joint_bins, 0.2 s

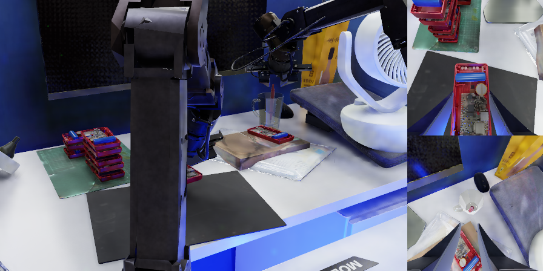R joints 8 118 101 -33 27 30, 542 -311 159, 60 -40 -70, -53 -85 2, 31. L joints -39 102 65 -23 -24 -36, 368 91 71, 60 3 -80, 5 -100 0, 60. Camera -327 438 427, 81 -48 -35, -51 -86 -1

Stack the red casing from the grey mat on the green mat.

128 110 98 135 103 103 119 147 146 174 104 142 147 136
